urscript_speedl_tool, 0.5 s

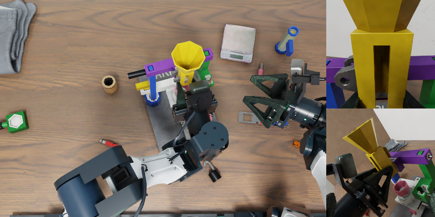R 198 652 269, -90 2 43, 38 53 76, 91. L 51 705 314, -27 1 96, 96 1 27, 30. Camera 925, 0 95 33, 100 0 0

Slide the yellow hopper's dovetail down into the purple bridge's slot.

speedl(in_tool([0.000, 0.000, 0.000, 0.00, 0.00, 0.00]), a=5) # right
rq_move(0) # right
speedl(in_tool([-0.017, 0.000, 0.000, 0.00, -0.01, 0.00]), a=5) # left
rq_move(255) # left
